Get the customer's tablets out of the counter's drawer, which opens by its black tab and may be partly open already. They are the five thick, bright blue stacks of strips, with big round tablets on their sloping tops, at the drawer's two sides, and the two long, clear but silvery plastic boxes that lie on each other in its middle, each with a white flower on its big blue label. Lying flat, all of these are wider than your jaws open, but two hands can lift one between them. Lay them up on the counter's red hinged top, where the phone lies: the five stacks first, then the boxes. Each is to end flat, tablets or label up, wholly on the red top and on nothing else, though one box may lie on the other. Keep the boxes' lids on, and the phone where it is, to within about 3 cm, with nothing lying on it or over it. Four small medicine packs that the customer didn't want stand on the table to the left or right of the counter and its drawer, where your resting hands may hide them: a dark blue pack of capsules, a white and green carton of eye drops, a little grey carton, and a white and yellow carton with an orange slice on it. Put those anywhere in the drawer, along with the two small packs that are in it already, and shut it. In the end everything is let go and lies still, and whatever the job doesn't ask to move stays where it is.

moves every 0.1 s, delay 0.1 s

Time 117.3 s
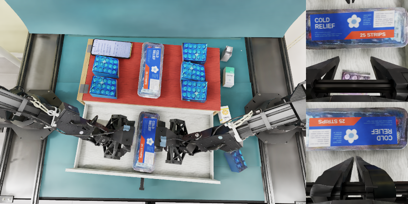C574 R512691264447584507510498599000 L480692269554584493486500401063

R499509499 L503508503
R498505499 L503505502
R498505499 L504504502
R496504499 L505505501
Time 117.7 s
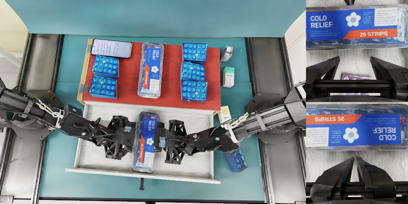C574 R512695264447585507510498599000 L481695268554584493485501401063

R496502499 L505503502
R496499499 L505499501
R496498499 L504497501
R495496499 L505496501
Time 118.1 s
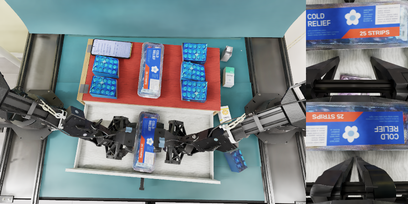C574 R512696264448585507509497600000 L481697268553584493485501401063

R496496499 L504497502
R497497499 L504497501
R498497500 L504497502
R499498500 L502498502
